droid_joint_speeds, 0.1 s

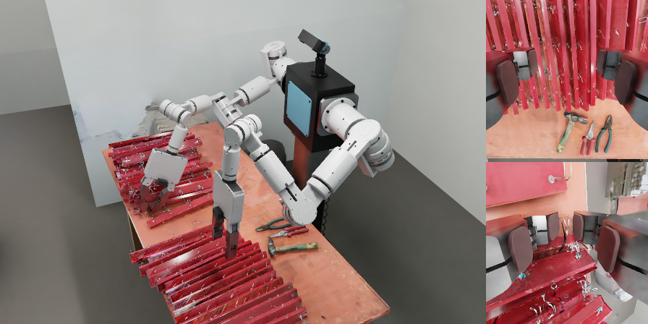R joints 165 -106 44 34 -151 75 -51, 762 -50 38, 48 13 -87, 87 -5 48, 31. L joints -148 -73 129 -101 -52 128 -60, 551 390 164, 10 3 -99, 8 -100 -2, 101. Camera 871 1474 1298, -28 -78 -56, -94 34 0

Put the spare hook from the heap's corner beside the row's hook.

[0.00, -0.01, 0.00, -0.03, 0.00, -0.03, -0.01, 0.70, 0.00, 0.00, 0.00, 0.00, 0.00, 0.00, 0.00, 0.01]
